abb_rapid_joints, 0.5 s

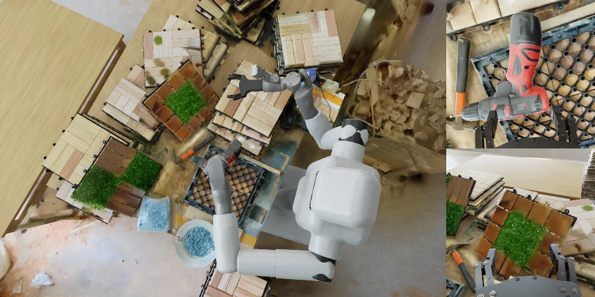R joints -1 8 35 -125 -7 48 55, 469 -332 311, 93 25 -26, 26 -97 0, 72. L joints -79 16 85 -83 -1 44 -79, 423 -28 159, 0 -16 -99, -93 37 -6, 72. Camera 364 106 1470, 5 -16 -99, -96 -29 0
T_ROB_R: MoveAbsJ [-1.3,8.3,35.1,-124.5,-6.9,48.5,54.8], vmax, fine, tool0;
T_ROB_R: g_MoveTo 72.4;
T_ROB_L: MoveAbsJ [-79.3,15.6,85.5,-82.5,-0.9,43.8,-79.2], vmax, fine, tool0;
T_ROB_L: g_MoveTo 72.4;

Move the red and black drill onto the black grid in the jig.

T_ROB_L: MoveAbsJ [-85.3,8.3,92.9,-75.4,-7.6,38.4,-78.5], vmax, fine, tool0;
